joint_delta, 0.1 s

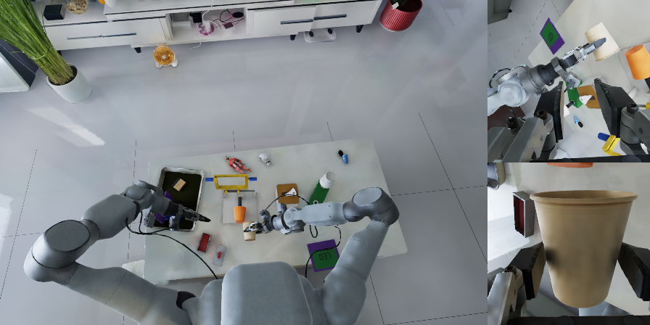R joints 19 51 -109 101 149 -9 -2, 311 -8 110, -5 64 -76, -6 -77 -64, 61. L joints -74 -42 146 -103 68 -27 -53, 332 174 358, -15 -76 -63, 42 52 -74, 27. Camera 69 29 1474, 42 -2 -91, -7 -100 -1

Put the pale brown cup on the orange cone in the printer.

R437512544466497502490493 L500500500500500500500499
